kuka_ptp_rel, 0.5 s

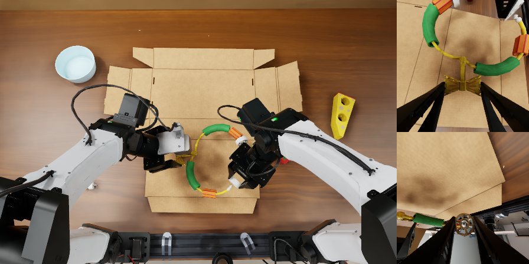R joints 28 93 52 -57 -27 71, 160 -71 79, -33 35 -88, -70 -72 -2, 32. L joints -13 90 42 -31 35 66, 233 88 65, 0 -59 -80, -99 -9 7, 61. Camera 65 30 788, 30 0 -95, -1 -100 0

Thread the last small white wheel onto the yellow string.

R: PTP_REL {A1 2.32, A2 -0.06, A3 -0.21, A4 0.49, A5 0.42, A6 2.43}
R: GRIP(25.4)
L: PTP_REL {A1 0.00, A2 0.00, A3 0.00, A4 0.00, A5 0.12, A6 0.02}
L: GRIP(50.1)
